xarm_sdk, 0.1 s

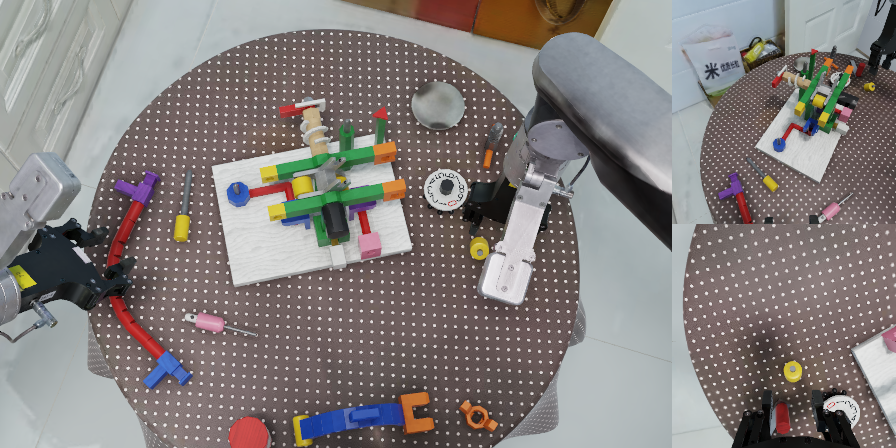R 463 -164 83, -14 10 -99, 24 97 6, 37. L 377 237 189, 50 -45 -73, -68 -73 -1, 35. Camera 123 -6 1075, 32 2 -95, 6 -100 0
right.set_servo_cartesian([463.2, -164.0, 83.2, 176.3, -8.9, 166.6])
right.set_gripper_position(456)
left.set_servo_cartesian([377.3, 237.2, 189.3, -178.9, -42.8, -43.6])
left.set_gripper_position(432)

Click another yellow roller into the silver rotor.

right.set_servo_cartesian([468.5, -156.9, 73.8, 179.9, -7.0, 174.3])
right.set_gripper_position(466)
left.set_servo_cartesian([376.3, 242.4, 186.6, -179.9, -42.8, -41.3])
left.set_gripper_position(435)
